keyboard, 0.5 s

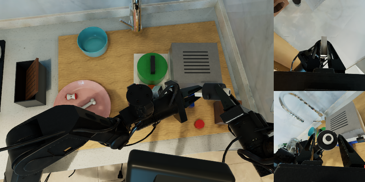R 210 464 142, -30 25 92, 68 73 2, 47. L 167 499 154, 91 4 41, -30 -62 73, 12. Camera 702, 0 95 30, 100 0 0

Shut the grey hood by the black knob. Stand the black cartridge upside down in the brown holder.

R> d3 f1 w2 x47 L> a1 f1 w1 x12
